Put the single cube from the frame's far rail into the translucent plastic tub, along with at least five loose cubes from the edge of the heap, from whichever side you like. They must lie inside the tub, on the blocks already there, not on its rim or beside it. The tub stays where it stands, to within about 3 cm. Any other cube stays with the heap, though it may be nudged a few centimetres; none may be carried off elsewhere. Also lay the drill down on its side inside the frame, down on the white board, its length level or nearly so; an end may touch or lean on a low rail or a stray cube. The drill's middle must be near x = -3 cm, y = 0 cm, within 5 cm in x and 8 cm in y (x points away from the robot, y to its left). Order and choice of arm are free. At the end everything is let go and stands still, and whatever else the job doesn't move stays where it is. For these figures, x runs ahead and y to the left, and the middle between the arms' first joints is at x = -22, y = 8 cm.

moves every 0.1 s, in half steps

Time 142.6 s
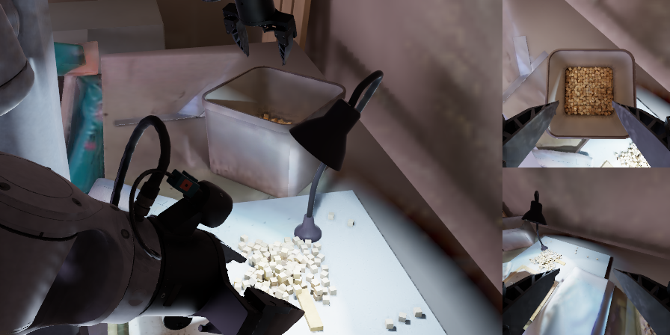C531 R505595356567557548558501418082e385566336 L509611530516596522581500441082e429541553

hold
hold
hold
hold
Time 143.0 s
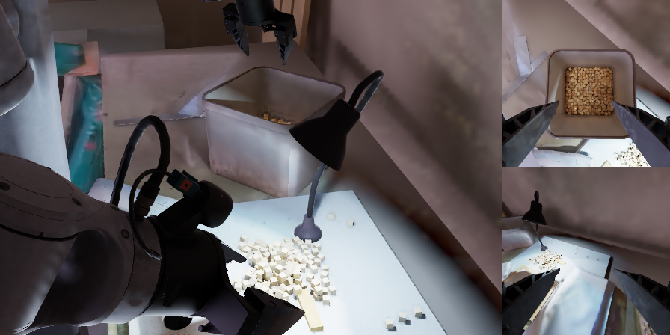C531 R505595356567557548558501418082e385566336 L509611530516596522581500441082e429541553

done
